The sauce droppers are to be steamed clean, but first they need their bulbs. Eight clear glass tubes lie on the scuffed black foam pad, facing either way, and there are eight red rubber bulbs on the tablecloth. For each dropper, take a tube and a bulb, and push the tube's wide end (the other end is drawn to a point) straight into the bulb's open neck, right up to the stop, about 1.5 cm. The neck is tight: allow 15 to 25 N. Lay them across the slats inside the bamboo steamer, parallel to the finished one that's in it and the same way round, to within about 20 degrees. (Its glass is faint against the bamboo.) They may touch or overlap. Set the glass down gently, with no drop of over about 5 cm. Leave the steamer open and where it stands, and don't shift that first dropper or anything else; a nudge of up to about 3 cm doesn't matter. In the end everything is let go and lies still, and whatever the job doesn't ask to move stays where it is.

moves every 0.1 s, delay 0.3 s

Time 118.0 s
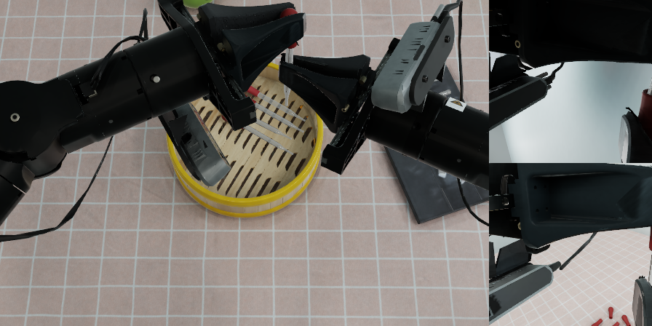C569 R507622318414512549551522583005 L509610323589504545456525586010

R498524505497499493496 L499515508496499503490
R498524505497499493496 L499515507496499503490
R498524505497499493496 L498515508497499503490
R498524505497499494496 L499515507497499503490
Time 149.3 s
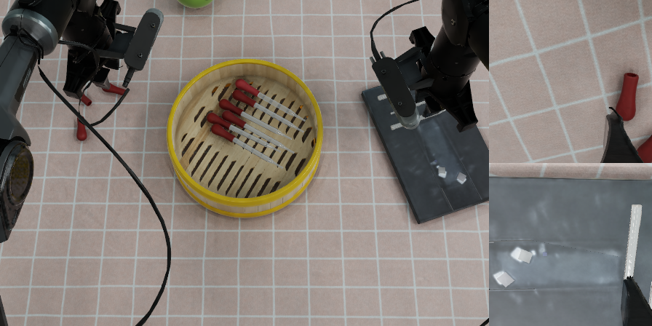C569 R558700343501600500466500594018 L446704359500600501467501406028

R500509500 L499510500499502500500
R500519499 L497519501498503500500
R500526500 L496526502498503500500
R500529503 L496530502498503500500
R499524505 L498527501
R499519506 L499523501
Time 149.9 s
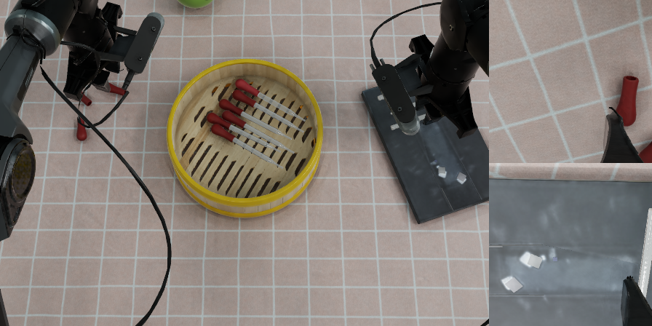C569 R558703341502600497466503594018 L446707359499600499465499406028

R499511506 L500515500
R499511506 L500509500
R499510506 L501506500
R499510505 L501506500
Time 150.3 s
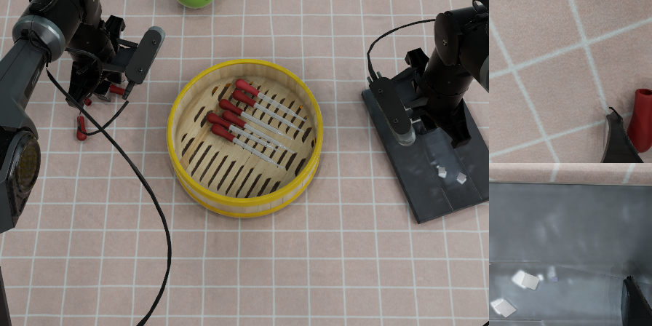C569 R558709341502600497466503594018 L445715359499600497463497407028

R499510505 L500506500
R499510505 L500506500
R499510505502500500482 L500505499500500500471
R499510505502500500482 L501505499500500500471
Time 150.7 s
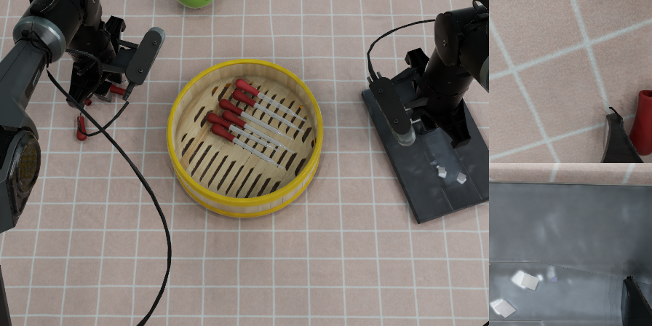C569 R558709341502600497466503594018 L445715359499600498463497407028

R500510501500500500494 L500505496498500500486
R501510498 L500505495498500501490
R501509498 L500505495498500501490
R501509498 L499505495498500500490
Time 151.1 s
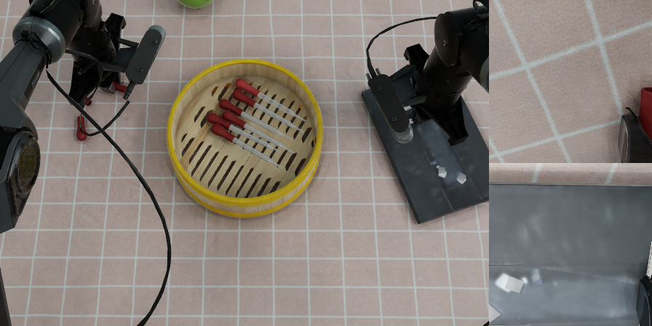C569 R558709343500600501466499594000 L445715361499600501463501407011

R501498498 L499494496
R501487498 L499483496
R501489498 L499484495
R501490499 L500485498
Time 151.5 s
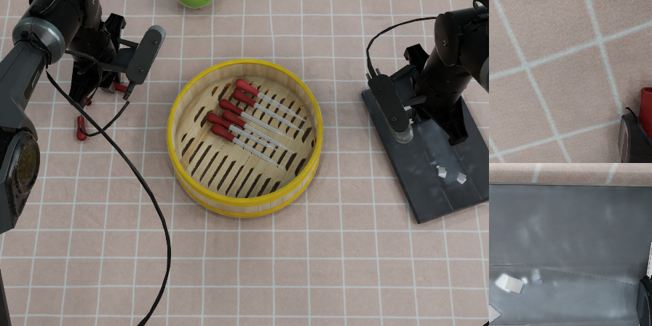C569 R558709343500600501466499594000 L445715361500600501463501407011

R500490502 L501486503
R500490503 L501486505
R500490504 L502485506
R500490504 L502486506
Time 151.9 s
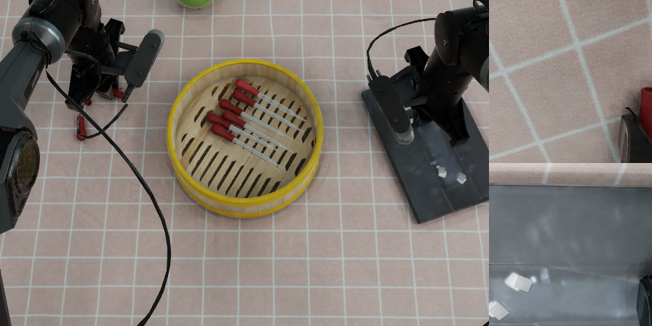C569 R558709341501600499466501594000 L444715358499600496463496407011

R500491505 L501487505
R499493504 L501490503
R500495503 L501494502
R500496501 L501497501
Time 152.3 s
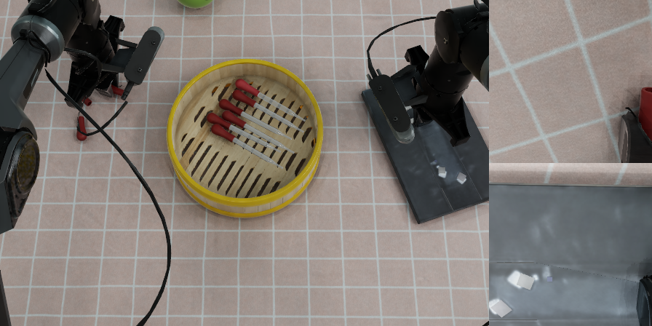C569 R558709342501600498466502594000 L445714359499600497463497407011

R500497501
R500498501
hold
hold
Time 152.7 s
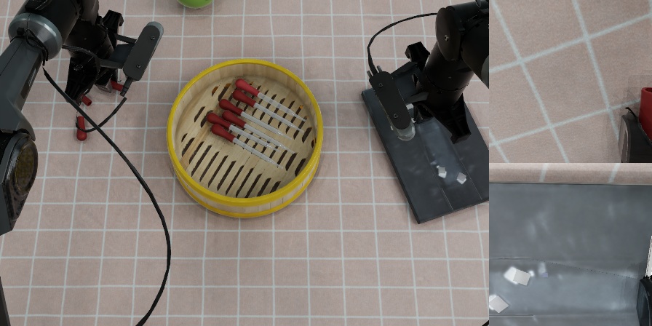C569 R558708342501600499466501594000 L445712360499600499462499407011

hold
R500492500500500500519
R500485500500500500519
R500480500500500500512
R500479499
R500487499
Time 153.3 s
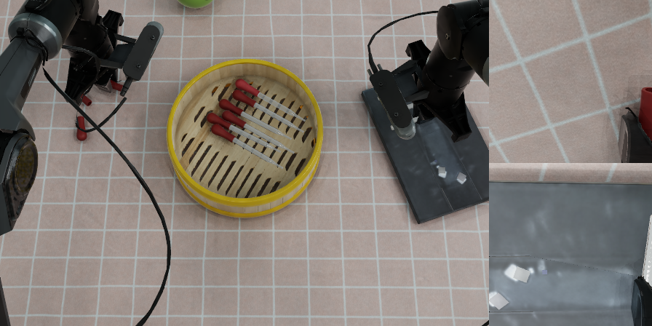C569 R558706342501600500466500594012 L445712360499600499462499407011

R500494499
hold
hold
hold
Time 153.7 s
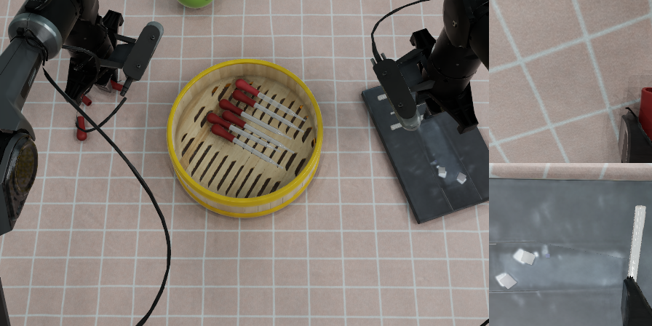C569 R558700343500600500466500594018 L445712360499600499462499407011

hold
R500510500
R501519501
R501527501
R501534500
R501532499
R501527499
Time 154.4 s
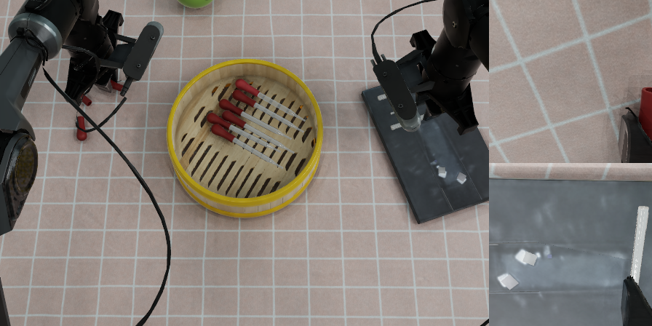C569 R558701342501600500466500594018 L445712360499600499463499407011

R501520499
R501514499
R500511499
R500509498
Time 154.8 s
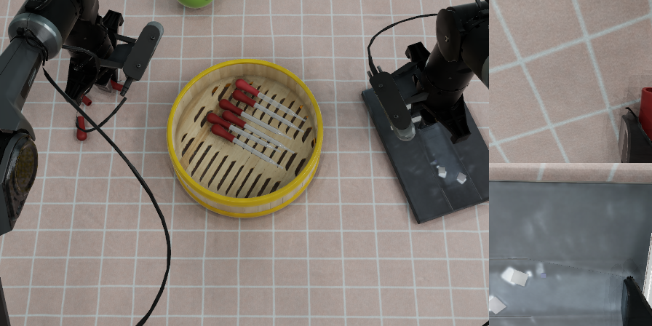C569 R558708343501600500466500594018 L445712360499600499463499407011

R501509498
R501509498
R500509498
R500507498
R500504499
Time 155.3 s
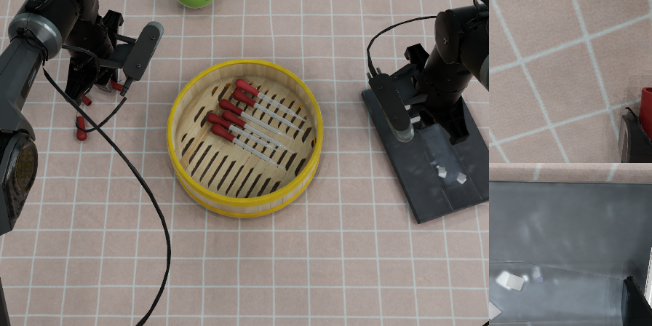C569 R558710343501600500466500594018 L445712360499600499463499407011

R500502499
R500502499
R500502499
R500502499
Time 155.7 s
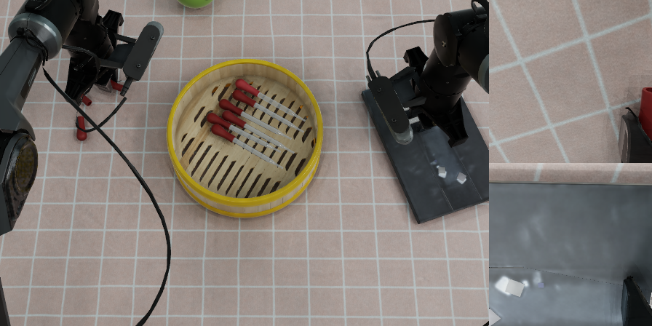C569 R558711342501600500466501594018 L445712360499600499463499407011

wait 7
R500500500
R500498499
R500498499500499500482
R500499499500499500482
R501499496498500499494
R501499497
R501498497
R501499497
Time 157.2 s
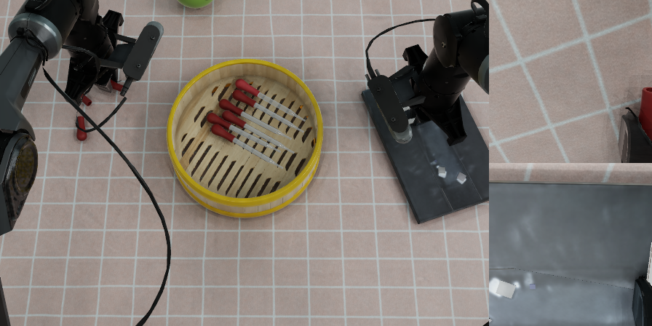C569 R558711343500600502466498594005 L445712360499600499463499407011

R501489497
R501479497
R501480498
R499482504
R498485507504500501496
R498487508504500501496
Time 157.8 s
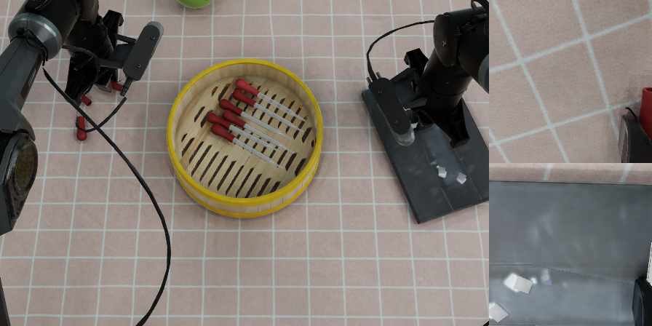C569 R558711341501600498465503594005 L445712360499600499463499407011

R498487508504500501496
R498490507504500501496
R499494504
R499497502
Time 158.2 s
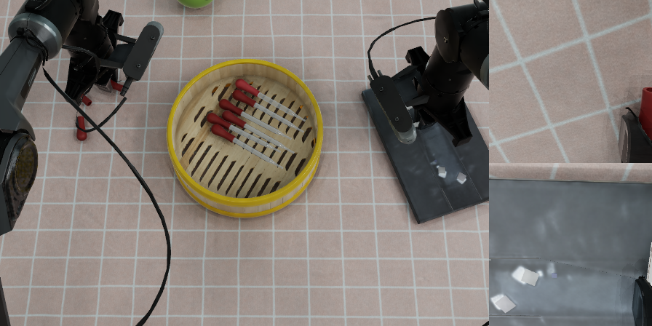C569 R558709341502600497465504594005 L445712360499600499463499407011

hold
hold
hold
hold
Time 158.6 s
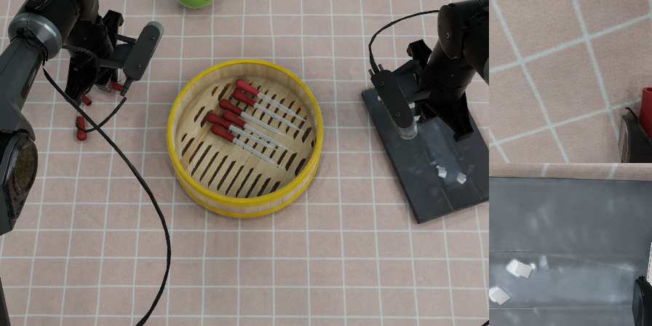C569 R558706342501600500465501594005 L445712360499600499463499407011

R499495501502500501496 L501488499502500500490
R499489500503500501496 L502477498505500500490
R497479499506501502496 L507461494508490495490
R495473497508502504496 L513454489509479490490
R490469494509507509496 L519452487507462482490
R486469491509511514496 L523454486505451476490
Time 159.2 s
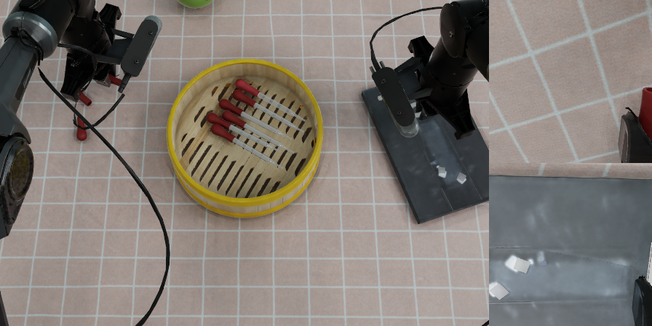C569 R558704343501600502465499594005 L445708360500600502463502407011

R483471489509515518496 L524458487502444471490
R483472490509517521496 L523462488499442469490
R481474491508518522496 L522465489494441467490
R480475491507519523496 L522467490491442465490
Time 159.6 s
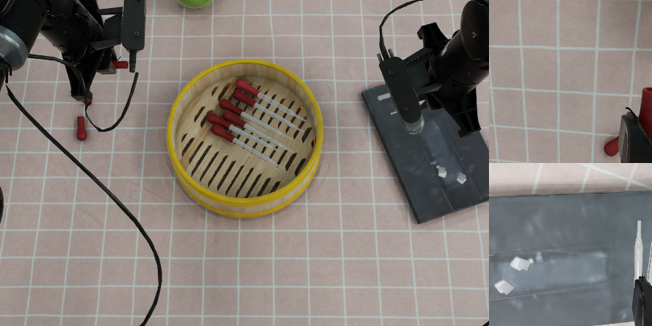C569 R556693342493599512470486594005 L450691356512598513497513401011

R479476491506519524496 L522469490488443463490
R480477491505520525496 L521469491486444462490
R479478491503520525496 L520470491482446461490
R479478492503520526496 L520470492480448460490
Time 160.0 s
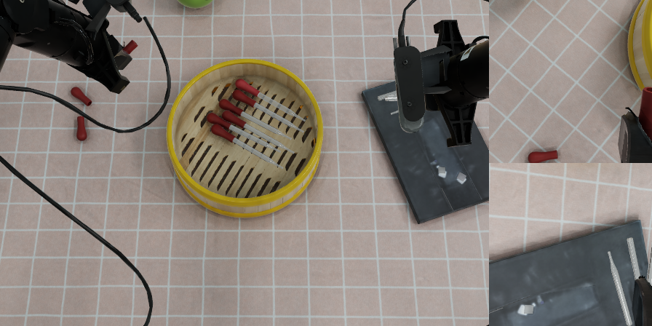C569 R549681338472592527496471596005 L460676351535590526567496426011

R479478492502519526496 L520470492477450458490
R479478492501519527496 L519470492476452457490
R478478491500518527496 L519470492473455455490
R478477491499517527496 L520471492472457454490
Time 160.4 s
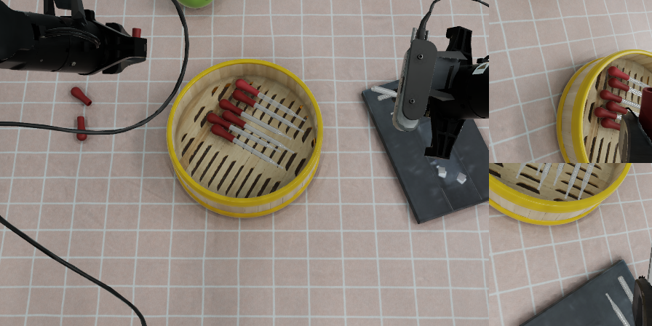C569 R542672335455580538524469592005 L467665348552577537586452480011

R477477491498516527496 L522470491469461454490
R475477490497514527496 L522470490468463453490
R474477489495512527496 L523469490465467452490
R474477489495511527496 L523469490464469451490
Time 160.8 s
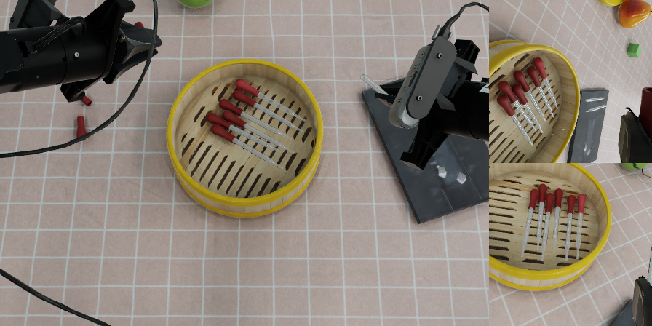C569 R535664332441564549548479585005 L473654345564560548548420537011

R473476488494508526496 L524468489462473450490
R473476488493506524496 L524467488461476450490
R472476488493504522496 L526465486460480450490
R472476488493502520496 L527463485459484450490
